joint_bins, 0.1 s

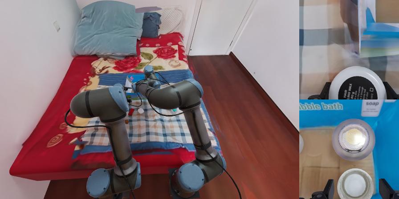R joints -67 -136 -74 -45 84 23, 812 -55 95, 30 -1 -95, -2 -100 1, 69. L joints -81 -124 -108 -22 88 9, 670 185 52, 32 0 -95, -2 -100 -1, 74. Camera -95 -42 987, 65 -1 -76, -5 -100 -3

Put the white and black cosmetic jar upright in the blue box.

127 138 121 126 129 122 163 128 136 130 117 129 128 101
